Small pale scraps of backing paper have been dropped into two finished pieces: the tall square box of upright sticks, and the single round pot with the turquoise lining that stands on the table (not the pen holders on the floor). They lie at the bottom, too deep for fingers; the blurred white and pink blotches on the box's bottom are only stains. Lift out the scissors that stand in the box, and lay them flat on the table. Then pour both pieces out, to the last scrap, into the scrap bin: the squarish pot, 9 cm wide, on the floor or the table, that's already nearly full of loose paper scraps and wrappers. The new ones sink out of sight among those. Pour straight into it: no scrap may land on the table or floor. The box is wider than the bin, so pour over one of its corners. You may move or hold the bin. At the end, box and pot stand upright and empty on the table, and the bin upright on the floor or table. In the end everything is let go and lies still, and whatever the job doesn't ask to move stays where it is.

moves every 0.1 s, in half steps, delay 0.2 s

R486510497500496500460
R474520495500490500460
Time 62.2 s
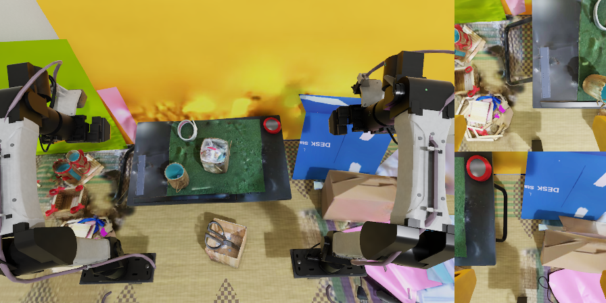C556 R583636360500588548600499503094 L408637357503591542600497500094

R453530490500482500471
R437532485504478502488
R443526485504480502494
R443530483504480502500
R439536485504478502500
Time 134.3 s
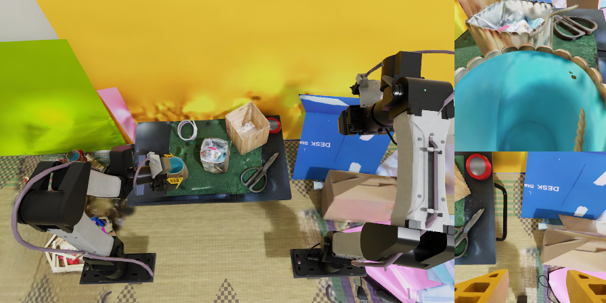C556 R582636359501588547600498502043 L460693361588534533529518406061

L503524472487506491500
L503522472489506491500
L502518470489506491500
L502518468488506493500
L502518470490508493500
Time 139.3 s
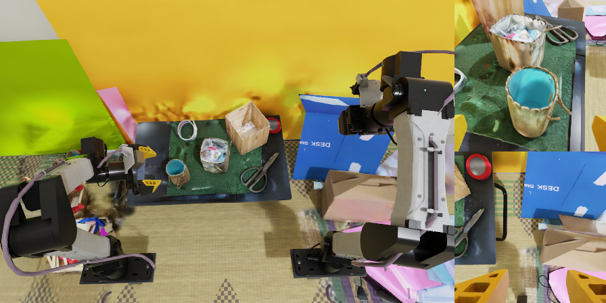C556 R582636359501588547600498502043 L445676356589537529527510404094

L504462496507502488500
L504472494507502488500
L504474494505502488500
L504474492505502488500
L504474492505502488500
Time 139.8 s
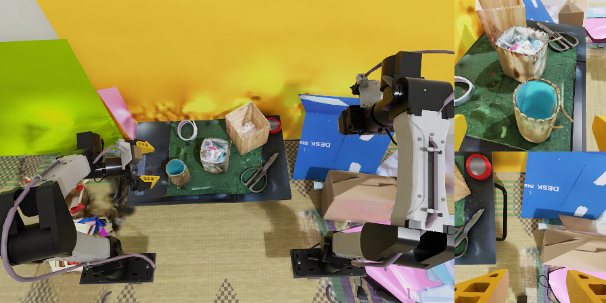C556 R582636359501588547600498502043 L445673356589536529527512404094

L504474494505502488500
L504474494505502488500
L504474494505502488500
L504474494505502488500
L504474494505502488500
L504474494505500488500
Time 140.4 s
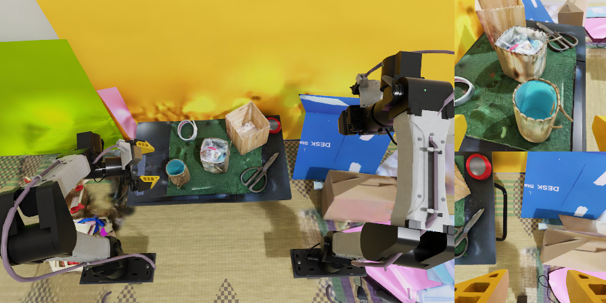C556 R582636359501588547600498502043 L445673356589536529526513404094

L504474494505500488500
L504474492503502488500
L504476492503502488500
L504474494503502488500
L504476496505500488500
L504476496505500488500
L504476494503500488500
L505478490501502488500
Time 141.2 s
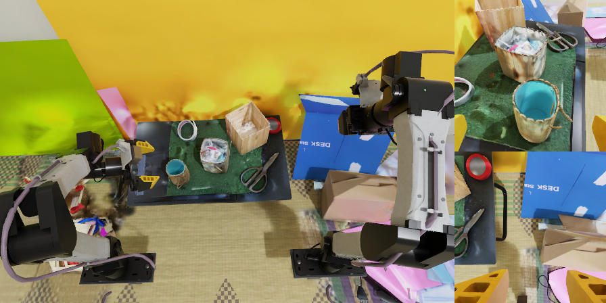C556 R582636359501588547600498502043 L445673356588536529526513404094

L505478490501502488500
L504478492503502488500
L504476492503502488500
L504476494503502488500
L504476494505500488500
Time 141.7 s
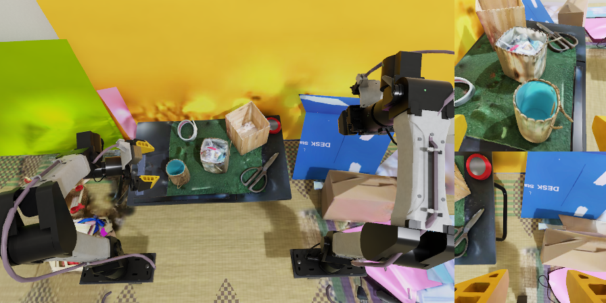C556 R582636359501588547600498502043 L445673356589536529526512404094

L504476496505500488500
L504478494503500488500
L503478490501502488500
L503478490501502488500
L504478492503502488500
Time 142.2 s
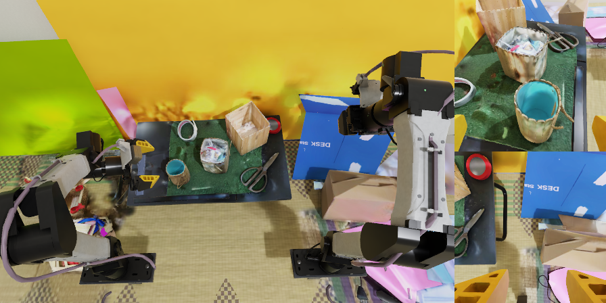C556 R582636359501588547600498502043 L445673356589536529526513404094

L504478496505500488500
L504478496505500488500
L504478494503500488500
L505478490501502486500
L503478490501502488500
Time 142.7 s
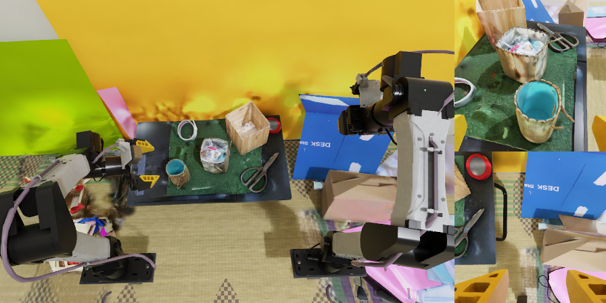C556 R582636359501588547600498502043 L445673356589536529526513404094

L503478490501502488500
L504478494505500488500
L504478496505500488500
L504478494503500488500
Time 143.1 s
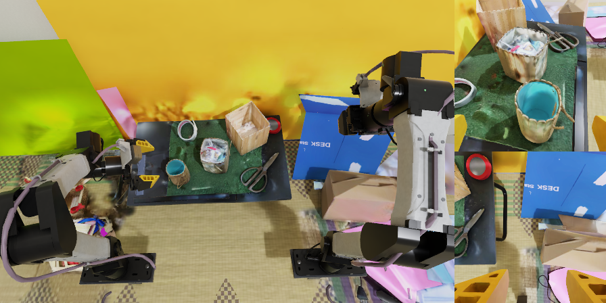C556 R582636359501588547600498502043 L445673356589536529526514404094

done
